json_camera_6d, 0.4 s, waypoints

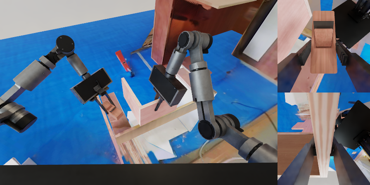R 75 66 601, -22 73 64, 45 66 -60, 15. L -136 75 622, 48 80 37, -61 60 -52, 40. Base. Camera 1281, 0 -66 -75
{"right": {"position": [0.075, 0.066, 0.601], "rotation": [0.865, -0.158, 0.476, 0.451, 0.662, -0.599], "gripper": 0.015}, "left": {"position": [-0.136, 0.075, 0.622], "rotation": [0.634, -0.023, -0.773, -0.608, 0.603, -0.517], "gripper": 0.040}, "base": [0.000, 0.000, 0.000]}

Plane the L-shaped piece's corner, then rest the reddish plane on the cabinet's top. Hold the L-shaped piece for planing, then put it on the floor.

{"right": {"position": [0.075, 0.065, 0.601], "rotation": [0.864, -0.159, 0.477, 0.449, 0.673, -0.588], "gripper": 0.000}, "left": {"position": [-0.117, 0.150, 0.721], "rotation": [0.642, -0.004, -0.767, -0.617, 0.591, -0.520], "gripper": 0.000}, "base": [0.000, 0.000, 0.000]}
